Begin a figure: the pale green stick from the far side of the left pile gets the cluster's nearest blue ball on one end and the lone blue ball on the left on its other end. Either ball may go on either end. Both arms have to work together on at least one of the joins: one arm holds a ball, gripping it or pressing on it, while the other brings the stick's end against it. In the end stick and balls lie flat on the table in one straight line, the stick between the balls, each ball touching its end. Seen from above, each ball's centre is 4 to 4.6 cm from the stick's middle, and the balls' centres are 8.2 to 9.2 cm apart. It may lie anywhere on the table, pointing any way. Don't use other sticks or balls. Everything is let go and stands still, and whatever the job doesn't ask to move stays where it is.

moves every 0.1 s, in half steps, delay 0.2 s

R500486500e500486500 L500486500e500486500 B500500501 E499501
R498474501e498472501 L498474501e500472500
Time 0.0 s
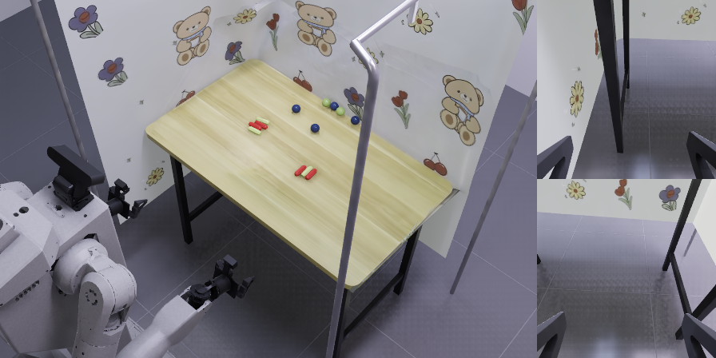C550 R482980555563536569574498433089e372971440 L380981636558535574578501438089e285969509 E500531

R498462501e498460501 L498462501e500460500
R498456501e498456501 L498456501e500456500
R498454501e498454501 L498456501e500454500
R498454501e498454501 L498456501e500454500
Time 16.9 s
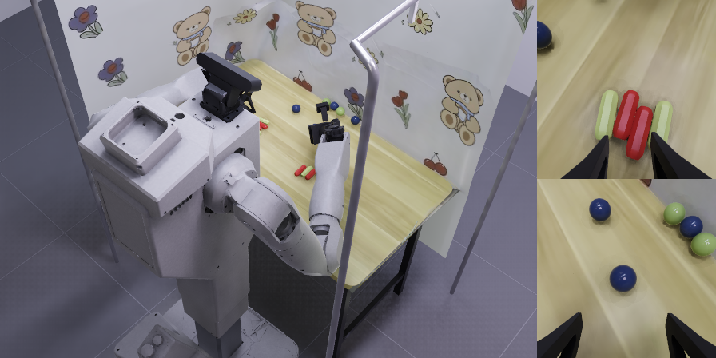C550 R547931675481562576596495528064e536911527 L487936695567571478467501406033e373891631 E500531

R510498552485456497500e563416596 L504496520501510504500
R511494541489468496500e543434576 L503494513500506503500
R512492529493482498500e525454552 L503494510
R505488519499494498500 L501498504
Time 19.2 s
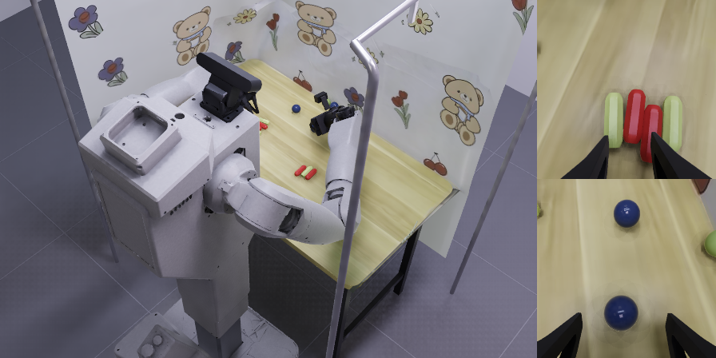C550 R545936686459569559582500557064e548897547 L490938696560573468455499411033e381890637 E500531

R497508503 L511504509
L507498505
L503496503
L501496502
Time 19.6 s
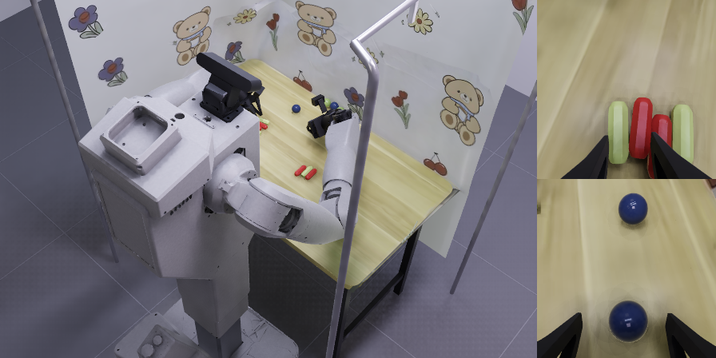C550 R543939686459569559582500557064e547897547 L493941697560573468455499411033e384891637 E500531

L501496502
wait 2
R500500500 L504500502
L508504504
R498504501 L511506507
R498506501 L514506507
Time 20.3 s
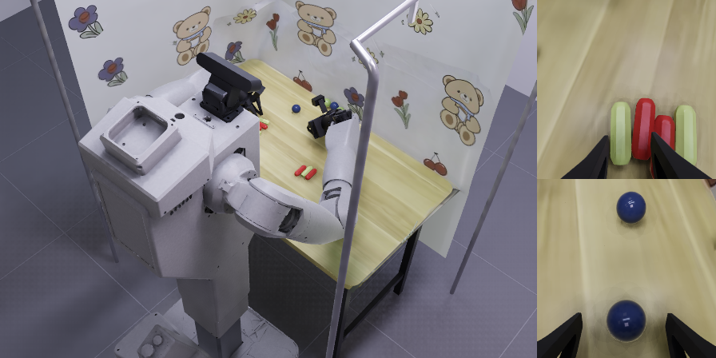C550 R544940687459569559582500557064e546897548 L493941697560573468455499411033e385892637 E500531

R500508503 L512506508
R500510503 L509504508
R498510504 L506504508
R498510504 L505508509
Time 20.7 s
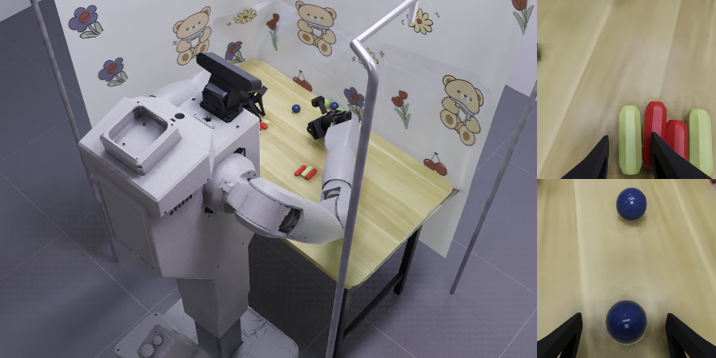C550 R543941687459569559582500557064e546897548 L495943699560573468455499411033e388892638 E500531

R498508504 L505508509
R500508503 L505508509
R500506503 L505508509
R500504503 L505506509
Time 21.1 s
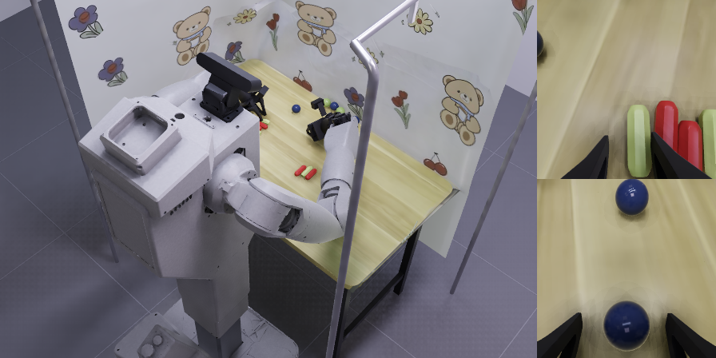C550 R543944687459569559582500557064e545898549 L496944700560573468455499411033e391892638 E500531

L505502509
R500500503 L505500509
R501498502500500500460 L502498506502500499477
R500496500500500500460 L501498502502500499477
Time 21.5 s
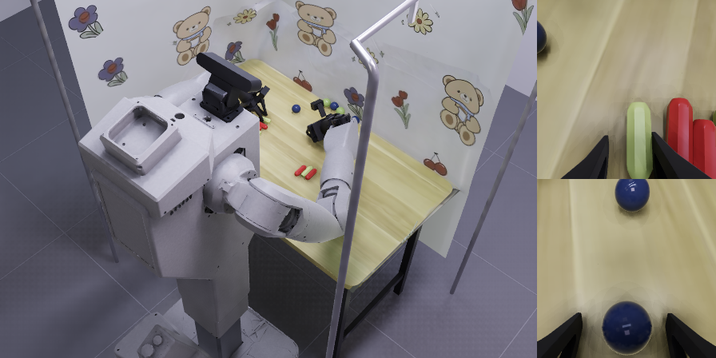C550 R543946688459569559582500557064e544898549 L497946702560573469455499411033e393893639 E500531

R500496500500500500474 L500498500500500500488
R501496502500500500491 L500496500500500500493
R501496502500500500491 L500496500500500500493
R500496500500500500491 L499498498500500500493
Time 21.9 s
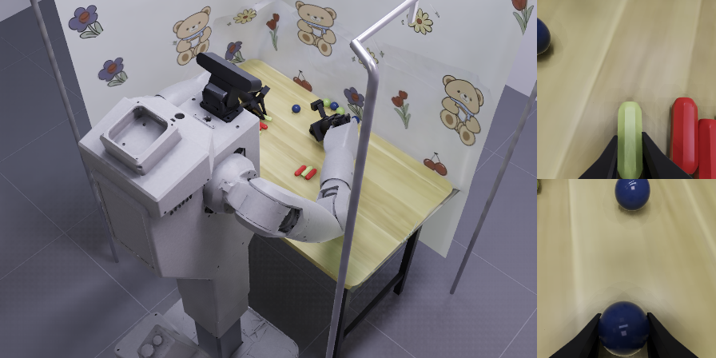C550 R543946688459569559582500557034e544898549 L497946703561573469455500411018e393893639 E500531

hold
hold
L500496500
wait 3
R500494500 L500490500
R500488500 L500484500
R496482501500498500490 L510472497
R491476502500496500490 L520462496
R486480502500486500490 L545472488
R484486503500480500490 L565482481500502500490
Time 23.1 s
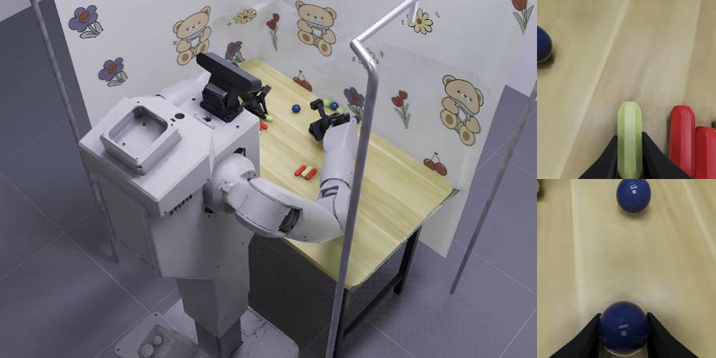C550 R542945688459569559582501557034e544897550 L499944702561573469455499411018e394893639 E500531

R484492506502476499490 L583490474
R484496506502476499490 L591494468499504498490
R478496508500478500490 L577500474
R481496508500482500490 L561502483
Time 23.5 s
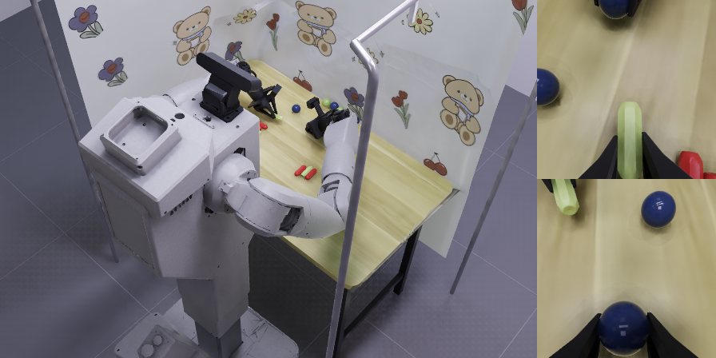C550 R538944688451569552573500568034e546894553 L510942699560574469454499411018e400893640 E500531

R488502507500490500490 L539512488
R494510505 L526518491
R498510501 L516516491
R499508498 L512508495
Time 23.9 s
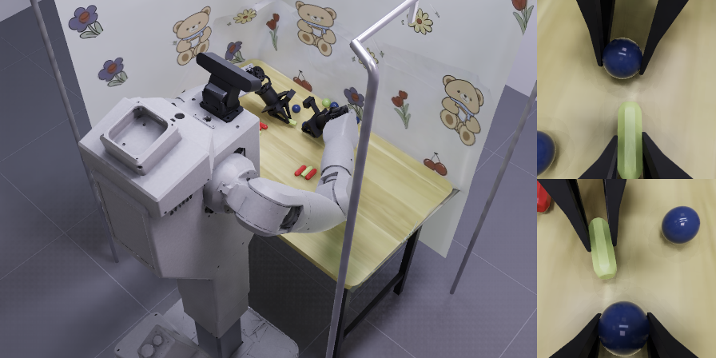C550 R535945689445569547566500575034e545891558 L521944695560573468453500412018e408895639 E500531

L510498497
L507494499
L501494502
L501496502
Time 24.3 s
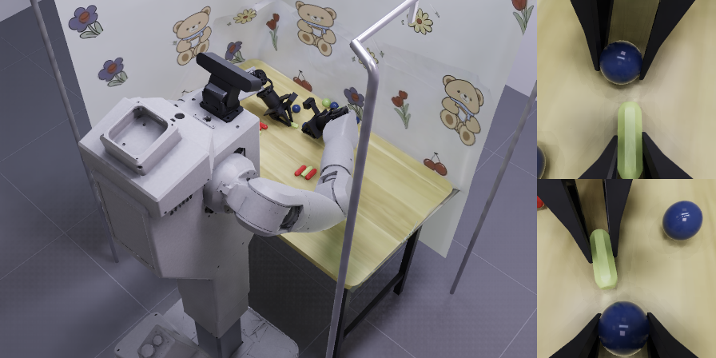C550 R535946689445569547565500576034e545891558 L522946694560574468454499411018e410896638 E500531

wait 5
L506498500
L513498500
L516498497
L516496494
L513496494
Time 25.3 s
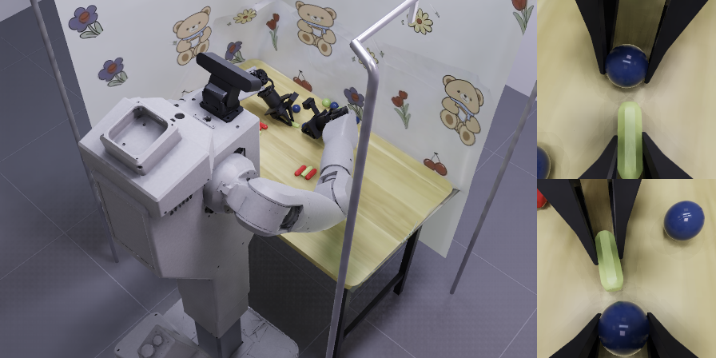C550 R535946689445569547565500576034e545891558 L523946694560574468454499411018e411896638 E500531

L510498497
L506498498
L503498497
L503496497
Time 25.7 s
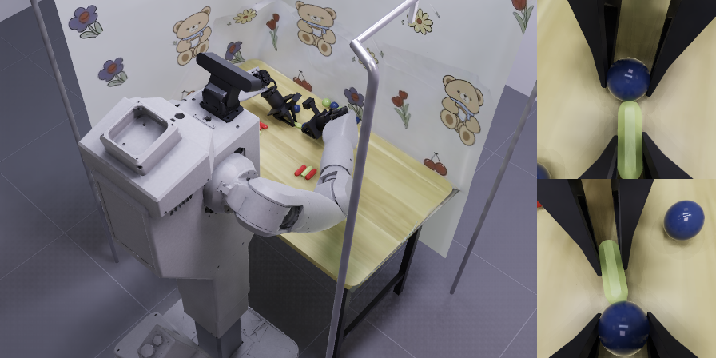C550 R535946689445569547565500576034e545891558 L526946694560574468453500412018e413896638 E500531

R498496501 L503496497
hold
hold
R498496501
hold
